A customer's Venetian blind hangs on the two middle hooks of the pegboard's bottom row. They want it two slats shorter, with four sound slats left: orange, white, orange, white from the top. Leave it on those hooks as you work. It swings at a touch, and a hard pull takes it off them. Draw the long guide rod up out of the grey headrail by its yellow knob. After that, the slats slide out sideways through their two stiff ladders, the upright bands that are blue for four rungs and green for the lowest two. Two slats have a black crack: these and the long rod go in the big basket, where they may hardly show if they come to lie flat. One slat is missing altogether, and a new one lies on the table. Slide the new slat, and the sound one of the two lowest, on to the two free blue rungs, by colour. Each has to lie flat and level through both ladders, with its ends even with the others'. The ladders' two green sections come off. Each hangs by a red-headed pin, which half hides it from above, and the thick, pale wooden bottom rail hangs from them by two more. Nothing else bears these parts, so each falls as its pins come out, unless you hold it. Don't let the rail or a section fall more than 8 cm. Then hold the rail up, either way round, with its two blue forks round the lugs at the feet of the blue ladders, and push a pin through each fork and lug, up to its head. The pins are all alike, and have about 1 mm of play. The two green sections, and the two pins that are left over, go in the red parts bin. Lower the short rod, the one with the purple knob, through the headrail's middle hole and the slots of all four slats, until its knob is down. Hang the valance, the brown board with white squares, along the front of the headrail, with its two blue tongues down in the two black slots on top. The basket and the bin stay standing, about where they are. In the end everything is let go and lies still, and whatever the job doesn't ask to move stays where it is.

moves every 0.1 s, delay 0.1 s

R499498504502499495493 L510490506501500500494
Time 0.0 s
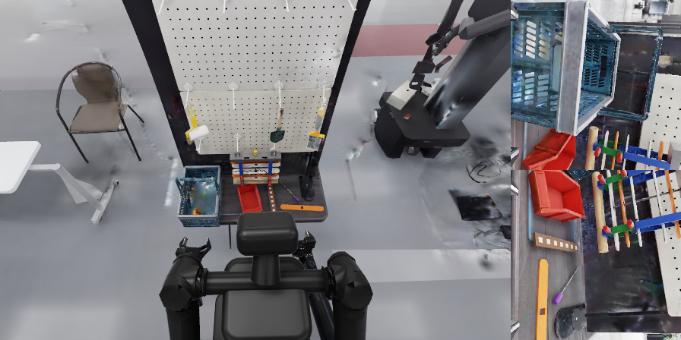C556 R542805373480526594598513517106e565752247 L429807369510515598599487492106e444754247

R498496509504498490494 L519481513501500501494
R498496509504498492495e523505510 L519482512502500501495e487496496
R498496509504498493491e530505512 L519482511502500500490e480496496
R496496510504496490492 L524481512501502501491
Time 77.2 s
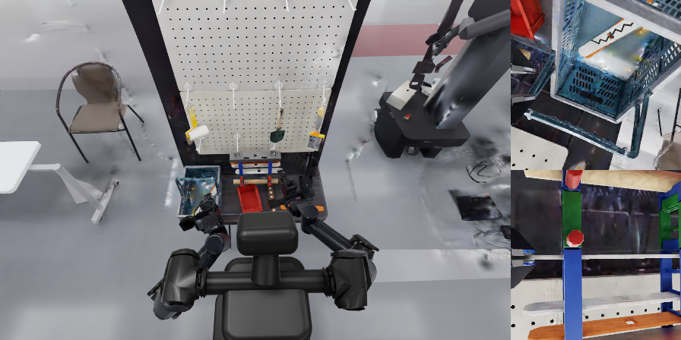C556 R527779440463500593501400501005e591751320 L445772399486557581461422549021e422762288

R493500501
R493500501
R493501501
R495501501
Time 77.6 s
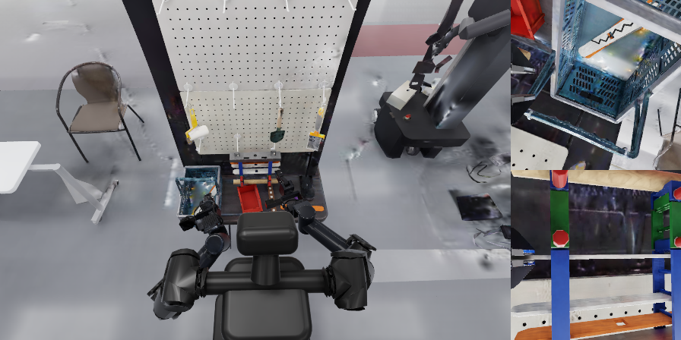C556 R524780440463500593501400501005e589752321 L445772399486557581461422549021e422762288

R498500501
hold
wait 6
R501500500500500500514
R501500500500500500508
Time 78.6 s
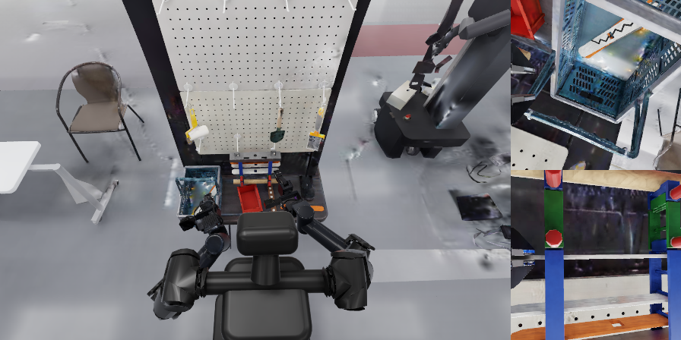C556 R523779440463501593501400501005e588752321 L445772399486557581461422549021e422762288

R500500500500500500506
hold
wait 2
R506500486
R511500472
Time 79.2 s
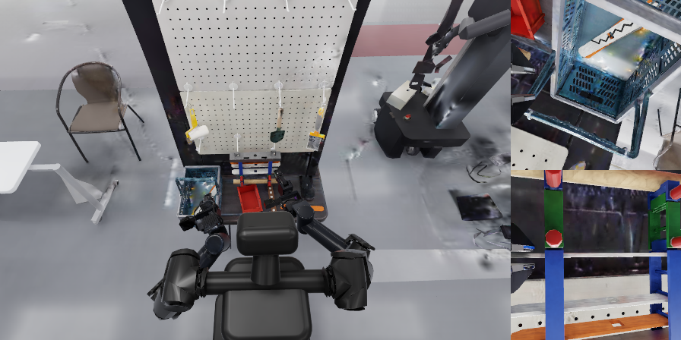C556 R524779439463500593501400500013e590752320 L445772399486557581461422549021e422762288

R509504477
R509505477496500500500
R514503473494501500500
R515505473494501500500
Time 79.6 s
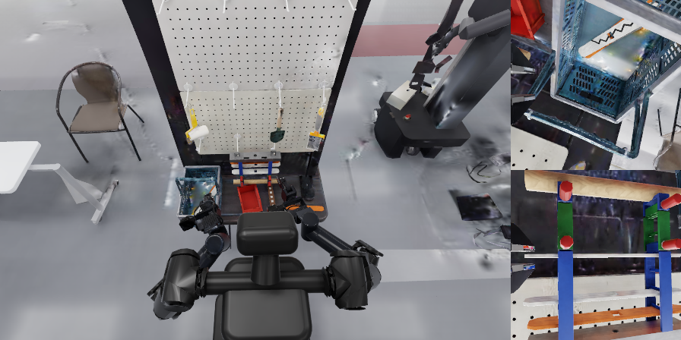C556 R529780429464504593500400505013e597751313 L445772399486557581461422549021e422762288

R514508480489502499500
R518511485484504498500
R518510490483504498507
R516511493482504498507
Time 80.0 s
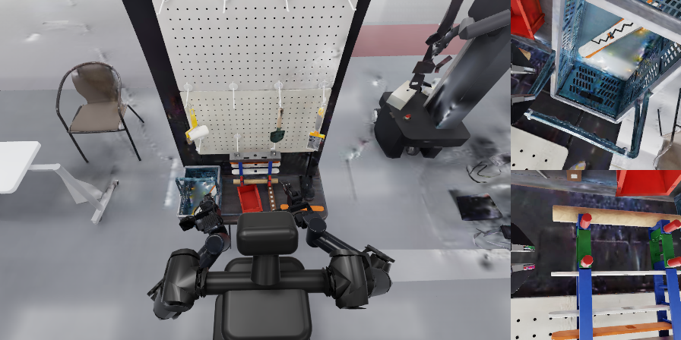C556 R536785423468525592497403525014e603749308 L445772399486557581461422549021e422762288

R516510496482504497508
R515508497483503497505
R516507499484504498506
R516508499483504498500
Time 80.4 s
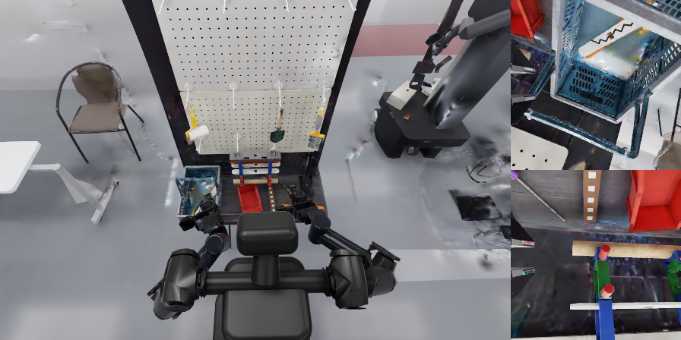C556 R543790421475550583495414550022e606746310 L445772399486557581461422549021e422762288

R515508499483504498506
R516507500483504497500
R516508499483504497506
R516509500483504497500e496497513
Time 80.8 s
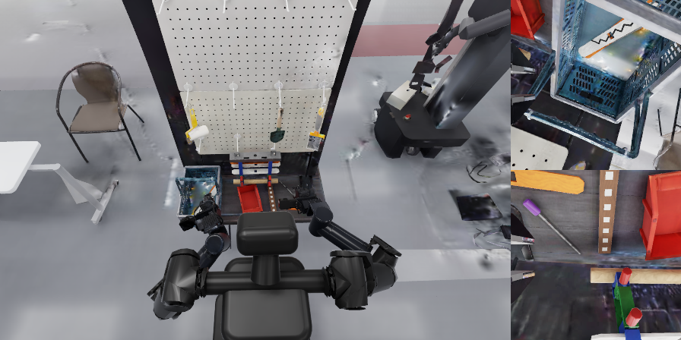C556 R550796419483573566495433574030e606744315 L445772399486557581461422549021e422762288

R516510499483504497506
R515509500483504498500
R516510500483505498506
R516510500483505497500
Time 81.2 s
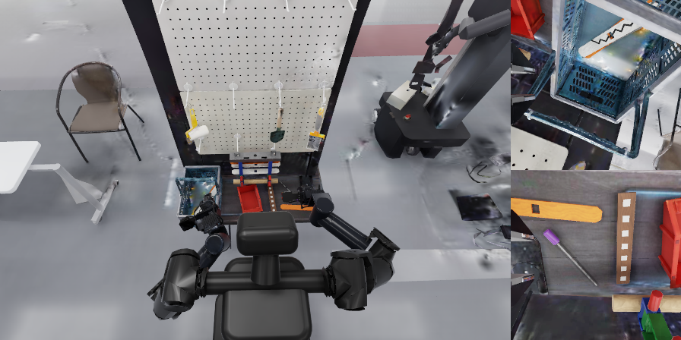C556 R556800418489587548497451587035e605742321 L445772399486557581461422549021e422762288

R515512499482504497506
R515512500482504497500
R515514499483504497505
R514515499483504497500
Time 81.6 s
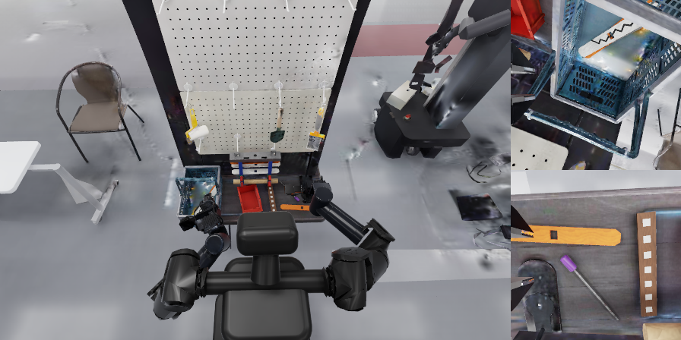C556 R562805417495597524501476597041e600739329 L445772399486557581461422549021e422762288

R515521498482504498506
R514524499483504498505
R510516500489502498500
R503514501496501499500
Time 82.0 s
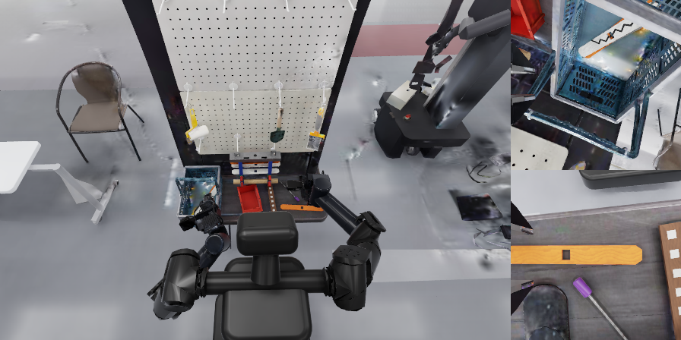C556 R568814416500600503505497600046e594738336 L445772399486557581461422549021e422762288

R500516501
R499518498498500500500
R500516497
R500513498
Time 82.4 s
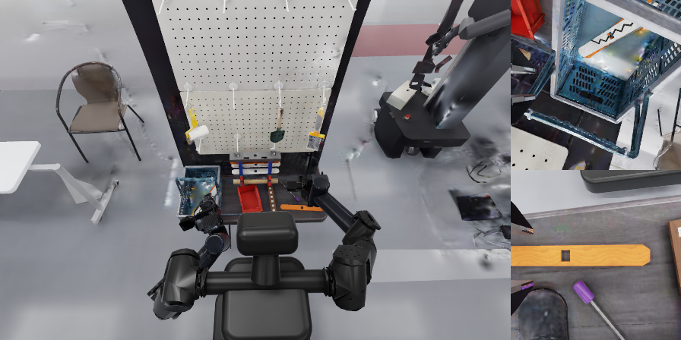C556 R568819416500600501506499600047e591738338 L445772399486557581461422549021e422762288

R499510499
R498509499
R498509499
R499509498
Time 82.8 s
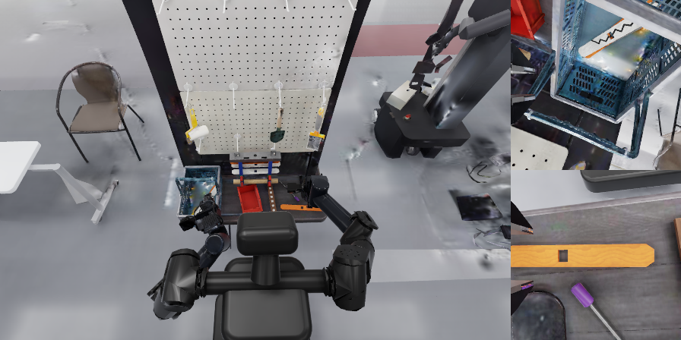C556 R568823416500600501506499600047e589739339 L445772399486557581461422549021e422762288

R499509498499500500500
R499506498
R498503499
hold
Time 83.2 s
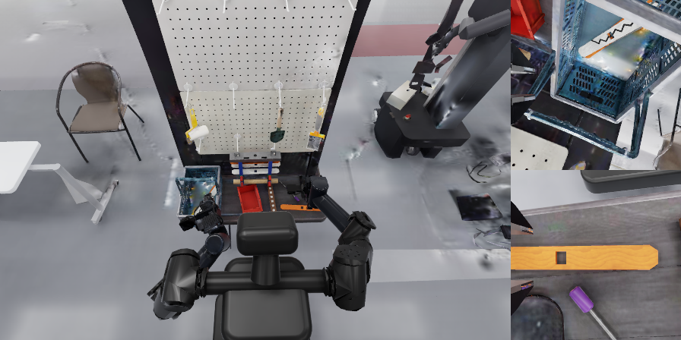C556 R569825416501600500506500600047e588739339 L445772399486557581461422549021e422762288

R498500500
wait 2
R498509500
R498516500
R500517499
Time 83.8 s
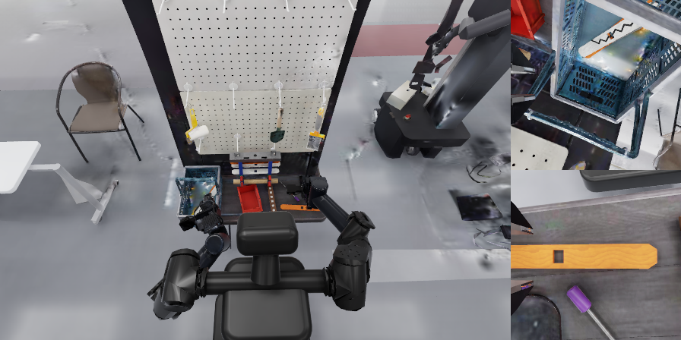C556 R568828416500600501506499600047e586740340 L445772399486557581461422549021e422762288

R501514500
R501508500
R500506500
R500507500
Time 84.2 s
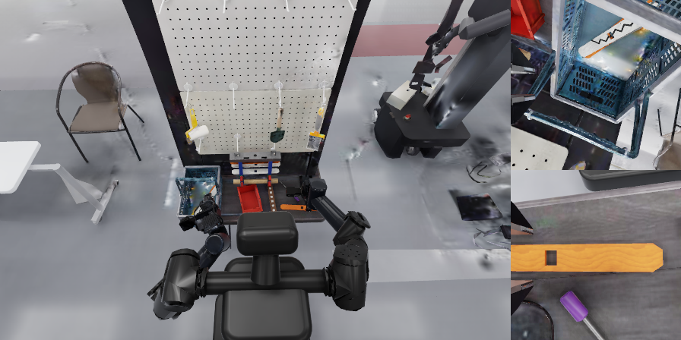C556 R568832416500600500506500600047e583740340 L445772399486557581461422549021e422762288

R500508500
R500508500
R500507500
R500505500
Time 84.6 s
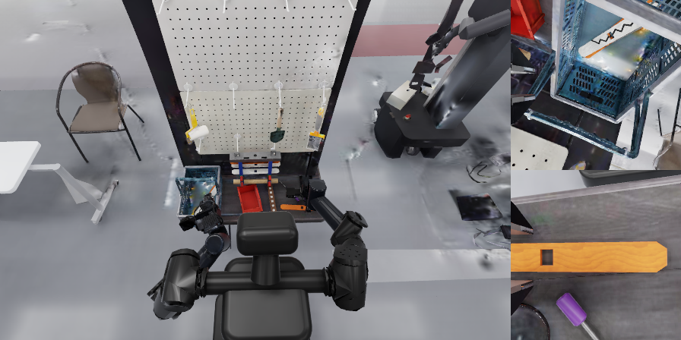C556 R568835416500600500506500600047e581740341 L445772399486557581461422549021e422762288

R501503500499500500460
R500501500499500500460
R500500500500500500464
R500500500500500500471
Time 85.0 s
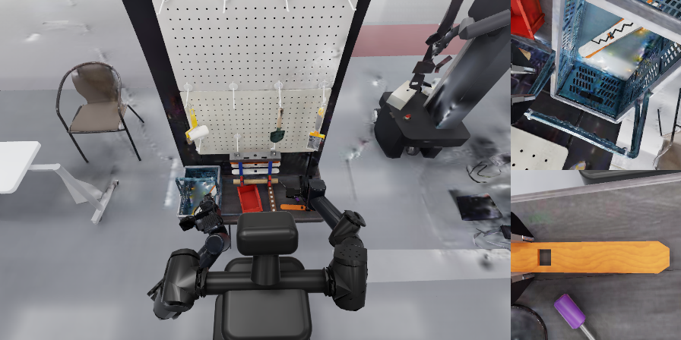C556 R568836416500600500506500600029e580740342 L445772399486557581461422549021e422762288

R500500500500500500471
R501500499500500500471
hold
hold
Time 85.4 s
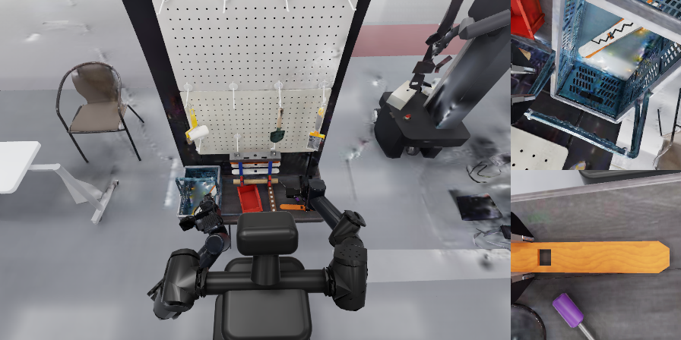C556 R567835417500600500505500600029e580740342 L445772399486557581461422549021e422762288

R501501499
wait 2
R501485500 L510501500504503501500
R501470500 L519502501507506503500
R499475502 L517505498504505502500
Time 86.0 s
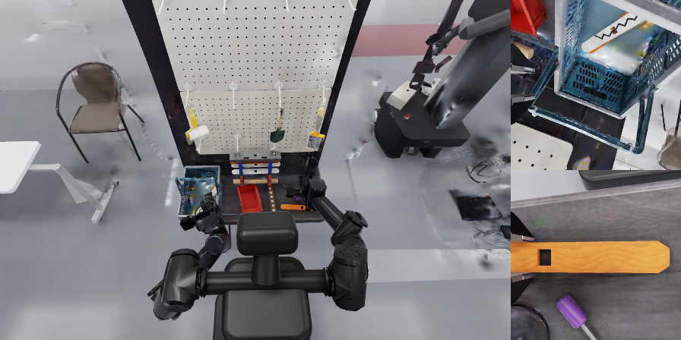C556 R568830416500600499506501600030e583740341 L448772400488552585464418545021e422762287

R497475502 L516505499504505502500
R498470500 L521503501507507503500
R500462502 L525505499507508503500
R496461503 L524506499507508503500
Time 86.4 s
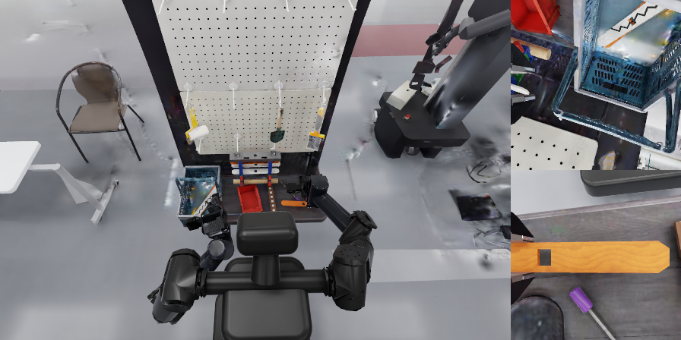C556 R568819415500600499506501600030e590738339 L456772401494543590471413540021e422762283

R493461504 L524505500508508503500
R492461504 L523505500508508504500
R486464503 L524506499507508504500
R479467503501498500490 L524506499507508504500e503501495
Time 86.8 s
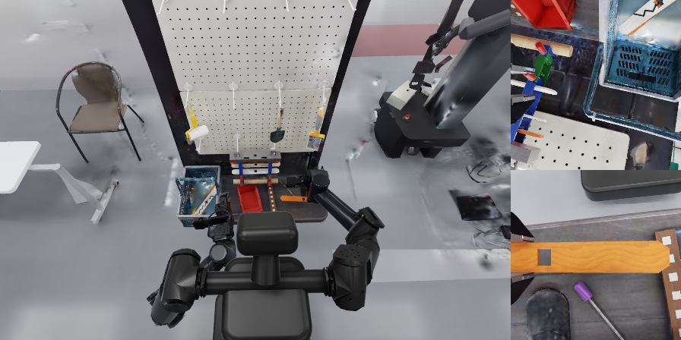C556 R565805415500600499506501600030e594735340 L466773401502532595480407532021e422761281

R475469503501497500490 L524505500507507503500e504501496
R471472503501497500490 L523505500507507503500
R468475502 L525504500508508503500
R467477501501497501490 L524503501508508503500
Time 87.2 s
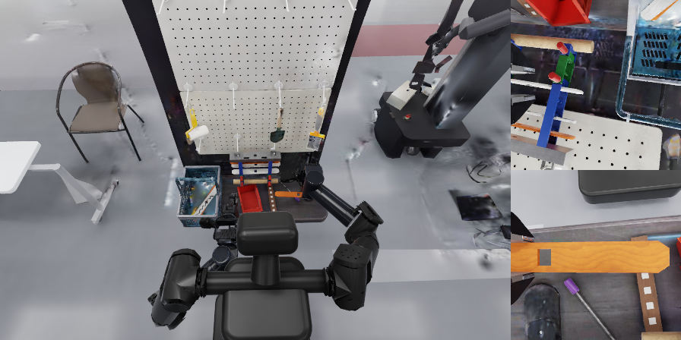C556 R555794415500600499504501600030e592732343 L475774402512521597488403522021e422761281

R467477501501497500490e491487515 L524504501508508504500
R468476502e491484517 L524503502508508504500
R468475502502497500490 L523503502508507503500
R480484502 L513501501505504502500
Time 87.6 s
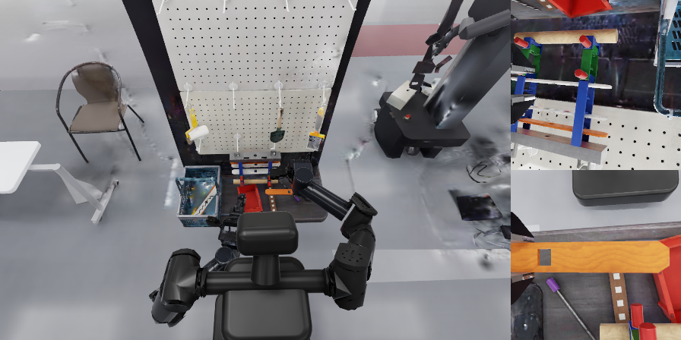C556 R543786415500600499501501600030e588729348 L485775402521510597494401512021e423762283

R483488501 L512501501504504502500
R483487501500499499490e494485512 L514500501505504502500
R481486501e494482514 L513502501505504502500e505502502
R486486503 L512501501504504501500
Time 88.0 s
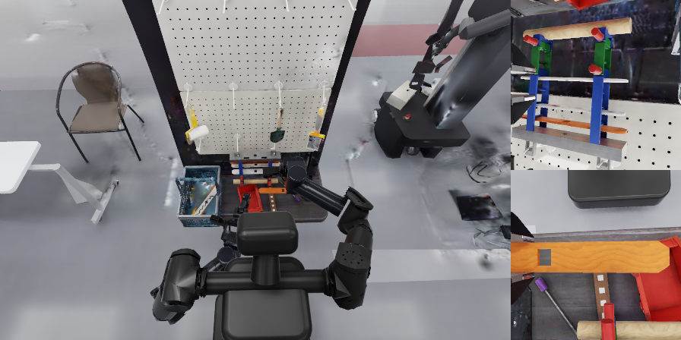C556 R536782414500600499500501600030e585726351 L490776402527505596498400506021e423762285

R488490502501498500490 L508501501502502501500
R490493501 L505500501502501501500
R492494501e499487507 L506499501502502500500
R492494501e500485508 L505500501
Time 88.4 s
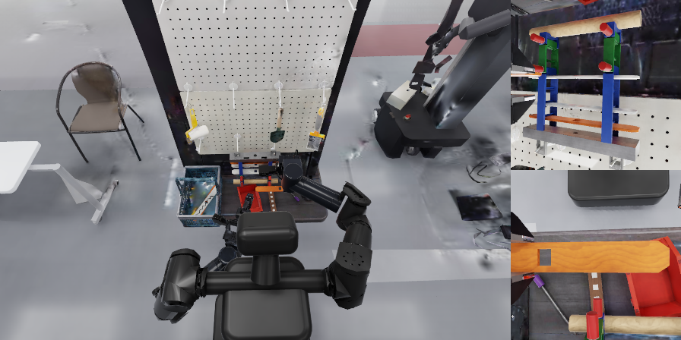C556 R532780414499600499499501600030e584722354 L492776403529502596499400503021e424762286

R494491503 L505500501502502501500
R494493502 L506500500
R492494500 L506500500502502501500
R494495500e499489505 L504500500
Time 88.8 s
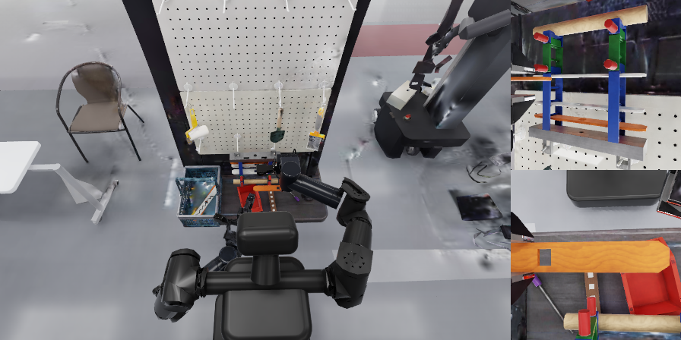C556 R531777414500600499499501600030e583719355 L494776403532501595500400501021e424762286

R497497501e501490504
R500496503
R501498502
hold
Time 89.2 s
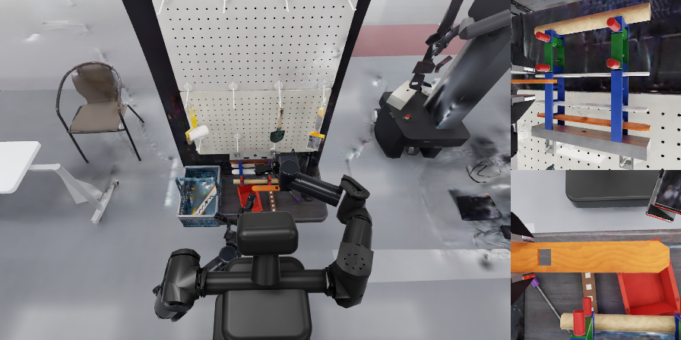C556 R530777415500600500498500600030e583717356 L495776403532500595500400500021e425763287

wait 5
L503500509
L506500516
L504499514
L503499512
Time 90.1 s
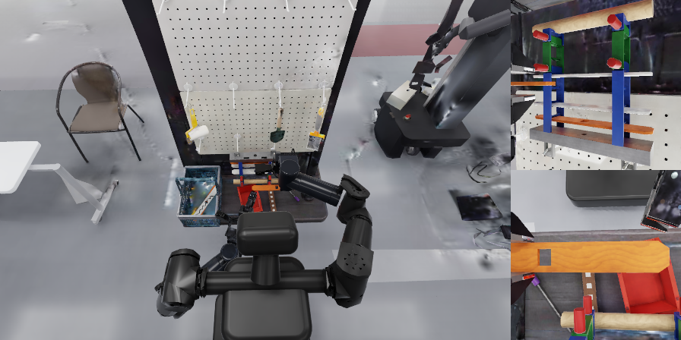C556 R530776415500600500498500600030e583716357 L496776407532500595500400500021e426763290

Re502493502 L503500512
Re502491503 L504499513
L503499511
L501499507
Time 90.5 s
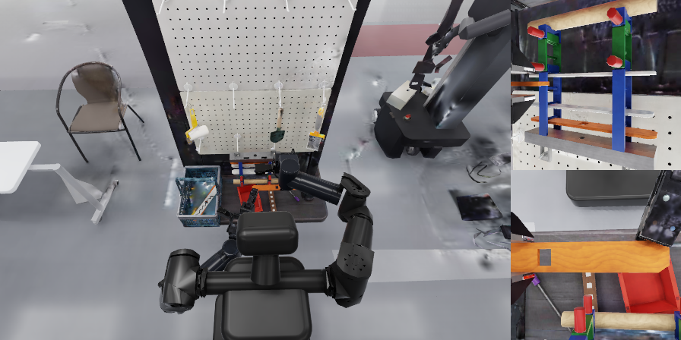C556 R530776415500600500498500600030e583715357 L498777411532500595501400500021e428764293

R499501498 L501500506
R499501499 L502501506
L502500508
L502499508
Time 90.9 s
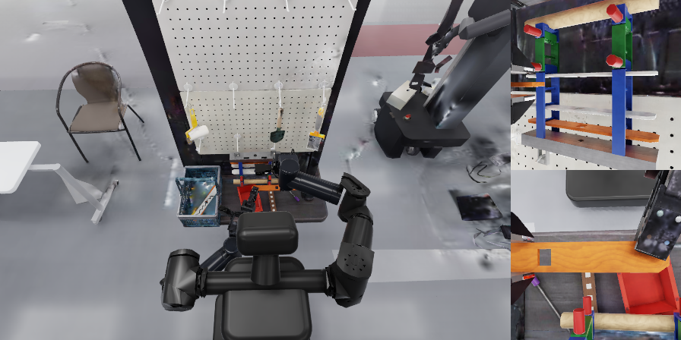C556 R529777414500600500498500600030e583714357 L498777413532500595501400500021e430764295

L501499505
Re502494502 L500499502499500500478
Re502494502 L499500501499500500478e497499504
R502499501 L499499501500499499487e497499504
